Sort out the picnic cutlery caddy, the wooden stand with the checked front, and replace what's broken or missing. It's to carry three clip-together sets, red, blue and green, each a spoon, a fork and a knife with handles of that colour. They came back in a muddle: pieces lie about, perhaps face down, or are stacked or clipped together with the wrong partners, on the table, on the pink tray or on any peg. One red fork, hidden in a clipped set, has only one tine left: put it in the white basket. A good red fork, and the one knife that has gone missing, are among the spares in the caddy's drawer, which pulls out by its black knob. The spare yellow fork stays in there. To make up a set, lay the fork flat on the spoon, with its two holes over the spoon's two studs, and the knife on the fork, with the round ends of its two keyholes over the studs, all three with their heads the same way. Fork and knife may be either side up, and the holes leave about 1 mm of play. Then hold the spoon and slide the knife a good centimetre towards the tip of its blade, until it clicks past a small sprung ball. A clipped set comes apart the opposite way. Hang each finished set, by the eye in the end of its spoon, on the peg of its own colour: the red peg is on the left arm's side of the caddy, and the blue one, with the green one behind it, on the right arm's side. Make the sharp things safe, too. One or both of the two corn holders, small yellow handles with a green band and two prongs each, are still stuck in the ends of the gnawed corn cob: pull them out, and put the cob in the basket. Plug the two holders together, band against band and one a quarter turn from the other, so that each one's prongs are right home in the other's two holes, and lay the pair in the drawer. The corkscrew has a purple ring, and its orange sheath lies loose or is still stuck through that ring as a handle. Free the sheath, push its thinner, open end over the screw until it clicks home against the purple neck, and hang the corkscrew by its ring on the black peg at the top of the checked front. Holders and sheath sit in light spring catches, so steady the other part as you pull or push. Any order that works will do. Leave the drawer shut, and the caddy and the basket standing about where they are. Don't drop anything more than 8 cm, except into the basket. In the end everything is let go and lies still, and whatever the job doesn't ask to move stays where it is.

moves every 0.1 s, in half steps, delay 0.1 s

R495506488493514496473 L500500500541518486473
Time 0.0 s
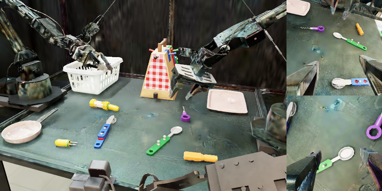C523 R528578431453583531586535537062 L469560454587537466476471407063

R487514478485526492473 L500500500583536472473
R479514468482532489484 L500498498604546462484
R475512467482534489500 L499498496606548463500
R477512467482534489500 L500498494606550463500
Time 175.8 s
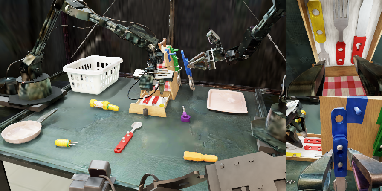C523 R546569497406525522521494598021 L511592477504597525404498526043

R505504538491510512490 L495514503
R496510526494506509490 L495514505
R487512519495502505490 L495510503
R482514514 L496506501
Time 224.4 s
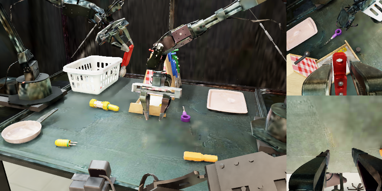C523 R506589415491597478595502468035 L487546475571556457436525427022

L511528554484486500490
L514530557484488498490
L516530574480484497490
L511526556484488500490
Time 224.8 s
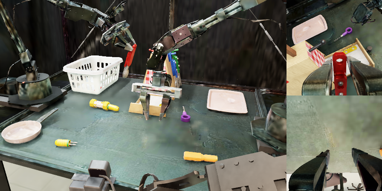C523 R506589415491597478595502468035 L490547486577550459444521420022

L511526554484488498490
L514524559483488496490
L518526575481484495490
L512520557484488498490
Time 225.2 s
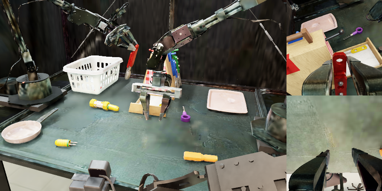C523 R506589415491597478595502468035 L492550497581544462451515414022

L517516556484488496490
L519516563485488494490
L520518577484486492490
L514514559487490493490
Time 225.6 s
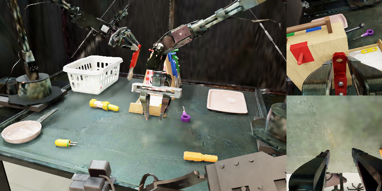C523 R506589415491597478595502468035 L494552509585538465458509410022

L513514553487490495490
L516512551487490495490
L515514553487490493490
L513512549489490493490
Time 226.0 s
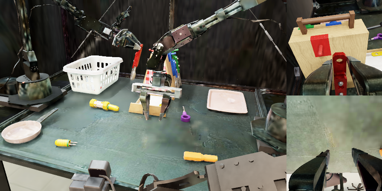C523 R506589415491597478595502468035 L496554519589533468465504406022

L511510538491492496490
L510508525493496496490
L514508510
L516508500
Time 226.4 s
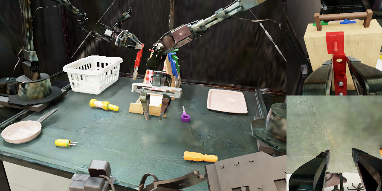C523 R506589415491597478595502468035 L498555525591529471470501405022

L518508494
L519510488
L522510485
L522510487
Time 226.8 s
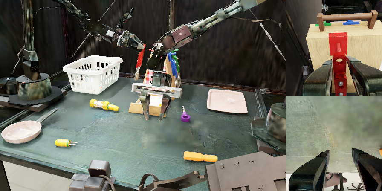C523 R506589415491597478595502468035 L500556526592529472471500404022

L517510488
L511506490
L506506493
L506504493
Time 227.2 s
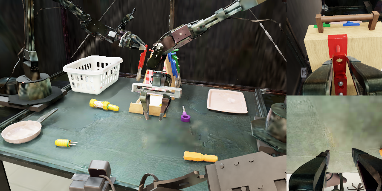C523 R506589415491597478595501468035 L502556525591529472470500405022

L506504493
L504506493
L504504493
L503502497
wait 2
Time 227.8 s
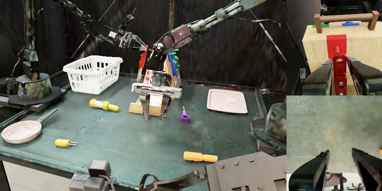C523 R506589415491597478595501468035 L502557524591529471470500405022

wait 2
L506502500501500502490
L511504499
L513504497501500504490
L508506500
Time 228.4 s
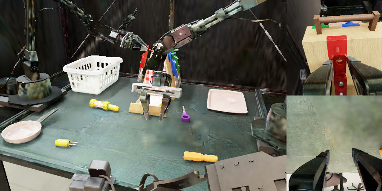C523 R506589415491597478595501468035 L504557524591529471469501405022

L503502503
hold
hold
hold
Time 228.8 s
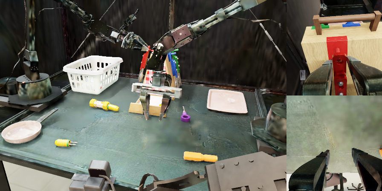C523 R506589415491597478595501468035 L504557524591530471469501405022

hold
L501502502
hold
hold
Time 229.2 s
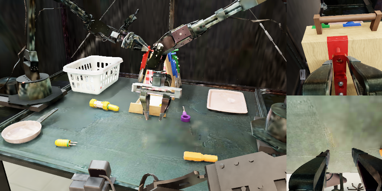C523 R506589415491597478595501468035 L504557524591531471469500405022

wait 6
L504502499500498498490
L509502498
L516504496
L519506490
L518504492
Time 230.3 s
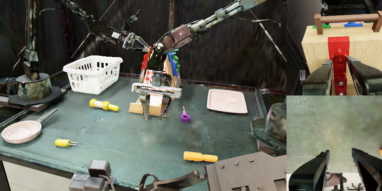C523 R506589415491597478595501468035 L506558524591530472471500404022

L518502494
L516504496
L515504498
L516504496
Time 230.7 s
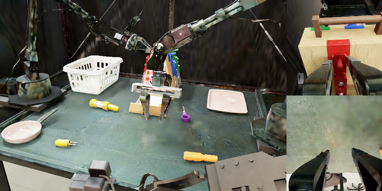C523 R506589415491597478595501468035 L509559523591530472471500404022

L513502499
L507500498
hold
L502496500
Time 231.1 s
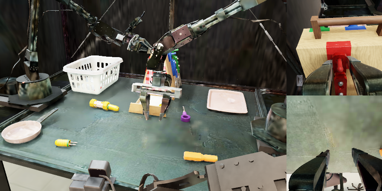C523 R506589415491597478595501468035 L511560522591530472471500404022

hold
hold
hold
hold
hold
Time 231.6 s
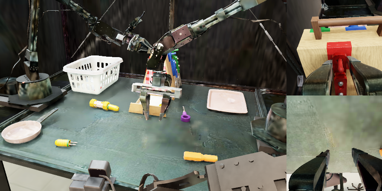C523 R506589415491597478595501468035 L511560523591530472471500404022

L500498500502498500515
L500500500502498500515
L500498498500500500512
hold
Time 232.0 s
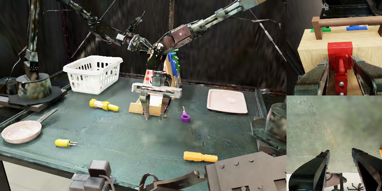C523 R506589415491597478595501468035 L511560523591530473471501404034

hold
hold
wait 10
L471494509500500500508
L444488517498500500508
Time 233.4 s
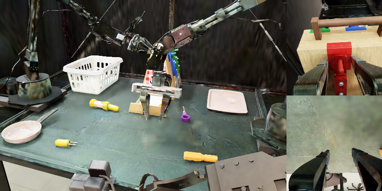C523 R506589415491597478595501468035 L511559522591530472470501405037

L432488524
L430506501503498513500
L431524472508500527500
L449528464508502527500
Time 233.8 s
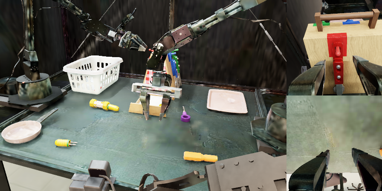C523 R506589415491597478595501468035 L500557524590533473471501404042

L455534456509504529500
L454542445510504535500
L461538451509504529500
L459538448511504530500
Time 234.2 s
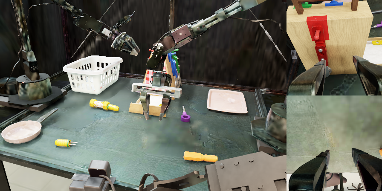C523 R506589415491597478595501468035 L492560516583550474470501405042

L454544447512504534500
L462540455511504530500
L460540453513506532500
L453546449514504536500
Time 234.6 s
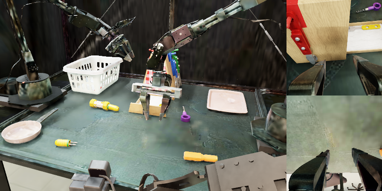C523 R506589415491597478595501468035 L486565508573564476468501405042

L461540457513504530500
L460540455513506530500
L454544453514506534500
L462538462513506530500
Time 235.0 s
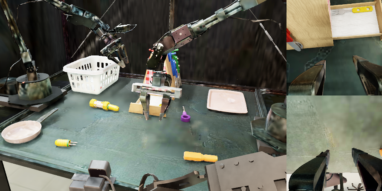C523 R506589415491597478595501468035 L479569499559578479467500405042

L460540455513508530500
L453544451514506534500
L461538459511506530500
L458540454513508532500
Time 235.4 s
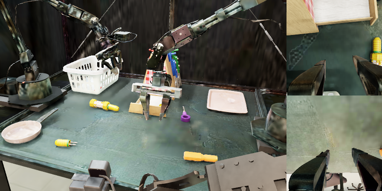C523 R506589415491597478595501468035 L472574490544588483465499406042

L454542455514506534500
L461540459513508530500
L459542457513508532500
L454546453514504536500
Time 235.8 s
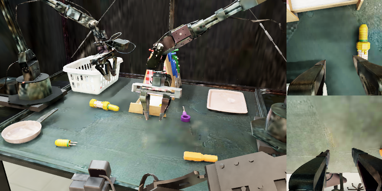C523 R506589415491597478595501468035 L465578482528595488463499407042

L463538460513506532500
L469534461512508528500
L473530468510504525500
L475530469510504525500
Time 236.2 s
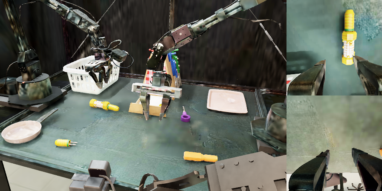C523 R506589415491597478595501468035 L458583474510599493462497407042

L480526472509506521500
L487522484507504514500
L495526495504502507500
L500528502
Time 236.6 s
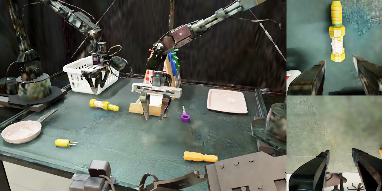C523 R506589415491597478595501468035 L455585469500600496461496408042

L501530502
L499532504
L497534505
L495534505
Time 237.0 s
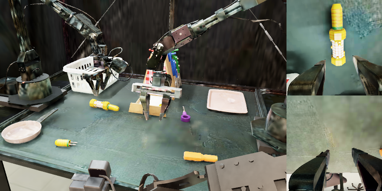C523 R506589415491597478595501468035 L456588469501600496461497408042

L495532505
L495528505
L492522506
L492518506
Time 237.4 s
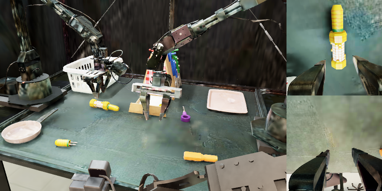C523 R506589415491597478595501468035 L456590469501600496461497408042

L493518504
L495516505
L495516505
L495512503
L497508503
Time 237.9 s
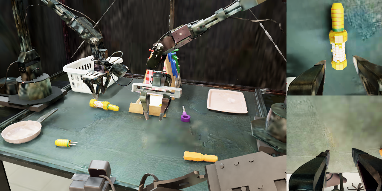C523 R506589415491597478595501468035 L456592469500600497460497408042

L498504501
hold
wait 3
L500516500
L500530498
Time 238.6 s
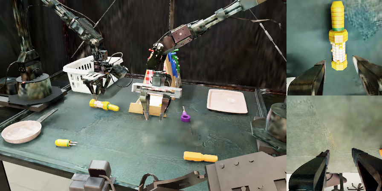C523 R506589415491597478595501468035 L455593469499600497460497408042

L498534500
L499528498
L498524500
L500520500
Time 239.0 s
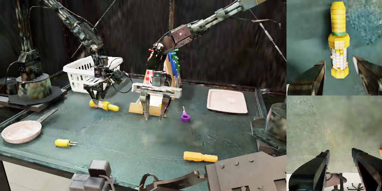C523 R506589415491597478595501468035 L455598469499600497461497408042

L500518500
L500516500
L500516500
L498516500
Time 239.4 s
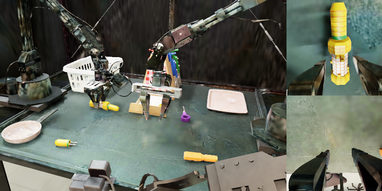C523 R506589415491597478595501468035 L455601469499600497460497408042

L498510501
L498504501
hold
hold
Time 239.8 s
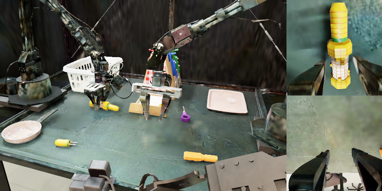C523 R506589415491597478595501468035 L455603469499600497460497408042

L500500502500500500460
L500500500500500500460
L500500500500500500472
L500500500500500500475
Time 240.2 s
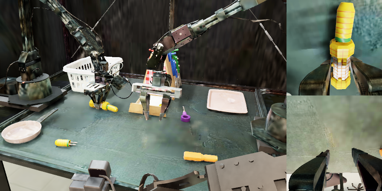C523 R506589415491597478595501468035 L455603469499600497460497408026

L500500500500500500475
L500500500500500500475
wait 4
R501498504511496513500
R500494508523494524500
R500490508531490533500
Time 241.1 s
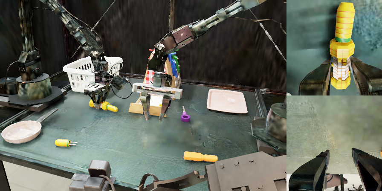C523 R506590416488598482595506468035 L455603469499600497460497408026

R498486508532486535500
R498486510530486536500
R499486510530486536500
R501488513528486538500
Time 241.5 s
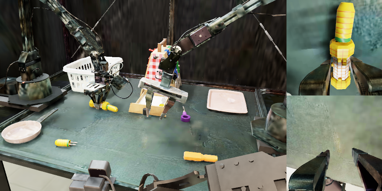C523 R507588418469595498593530478035 L455603469499600497460497408026

R499488510528484538500
R499490510524484535500 L503470497
R498488508520484534500 L503440495
R499490506516488527500 L509426490
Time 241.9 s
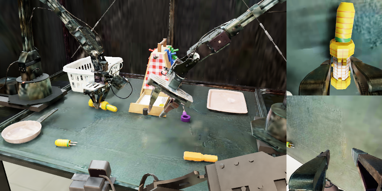C523 R507586420449585509585552492035 L454601470497600497460496408026

R500490506514488524500 L529432468499498496490
R500492506514488526500 L544442449
R502492509514486528500 L554448435499498496490
R502494509510492519500 L538466454
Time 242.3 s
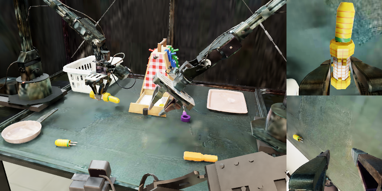C523 R507585420435575512576565502035 L458591465498600498463497407026

R501494511508492518500 L537472452500498498490
R501494511509490521500 L545470443500496498490
R503492511508488525500 L554466431501496496490
R501494511506490518500 L540472446
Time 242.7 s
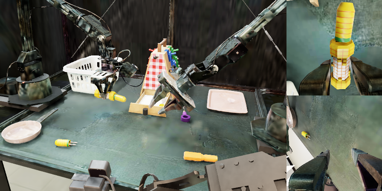C523 R507583422426566512567574509035 L465587457498600498466497406026

R502494509505490520500 L540470448499498496490
R502494509505490522500 L548466442
R506496510504490526500 L556464432499496498490
R506500508504492517500 L541470444
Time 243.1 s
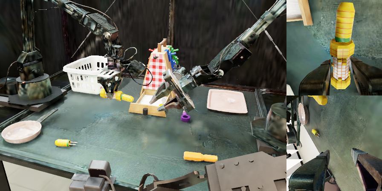C523 R507581423417554509555582515035 L472583449498600498469498405026

R506502508502490517500 L538470446500498498490
R504502507501488521500 L546466439501496496490
R506500510498490522500 L550464434
R506502508498492518500 L539466444499500496490
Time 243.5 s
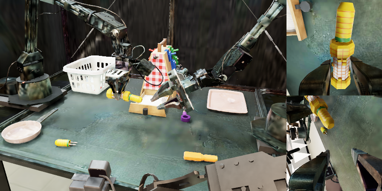C523 R508580425410543505543588519035 L479579440498600499472499404026

R506500508492488523500 L523474467
R508496510488486532500 L512480485
R511494515482486537500 L507484489
R509492513480484538500 L506484491
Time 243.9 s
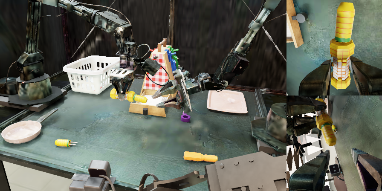C523 R508578427404527497526595517035 L482578435498600500472499404026

R510492511478484540500 L506484491
R508490510476484539500 L506484491
R506488510476484539500 L504488493
R506486510478482540500 L501490494
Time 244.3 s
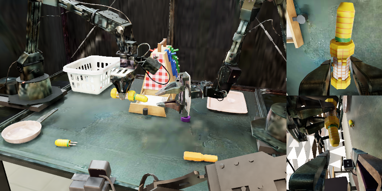C523 R510577429401503485503600505035 L483577435499600499472499404026

R499492506485488525500 L501492496
R491494502493496511500 L502494499
R486498497 L500494498
R484498492 L500494500
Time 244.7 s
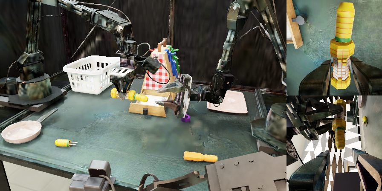C523 R510576431403489480489599497035 L483576434499600499471499404026

R484500490
R484500492
R489500495
R495500497
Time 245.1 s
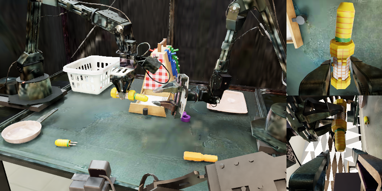C523 R507575430403489480489599497035 L483576434499600499472499404026

R497500495
hold
hold
hold
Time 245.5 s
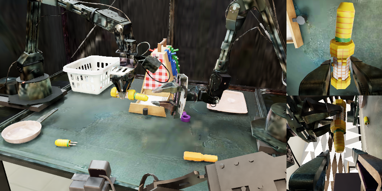C523 R507575429403489480489599497035 L483576434499600499472499404026

hold
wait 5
R499502498501500502500
hold
hold
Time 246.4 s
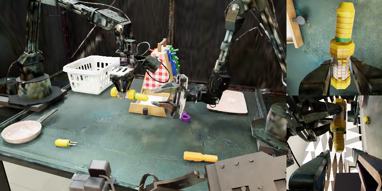C523 R507575429403488479489599497035 L483576434499600499472499404026

hold
hold
hold
R484498498504500499500
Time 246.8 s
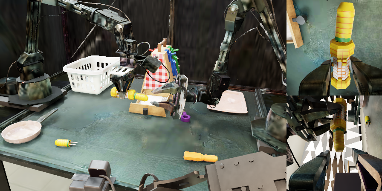C523 R506575429403488479488599497035 L483576434499600499472499404026

R470496497509502498500
R467494494511502497500
R472490495511500499500
R478488498506500501500
